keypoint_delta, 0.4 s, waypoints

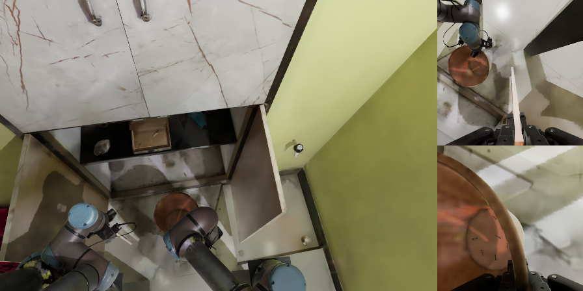R -93 1929 216, -5 98 17, 26 18 -95, 10. L -355 1247 176, -6 100 6, -70 0 -71, 9. Camera 2183, 6 92 39, 100 -7 0

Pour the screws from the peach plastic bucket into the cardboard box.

R493379519501506473490499490 L500500500506500506494500494
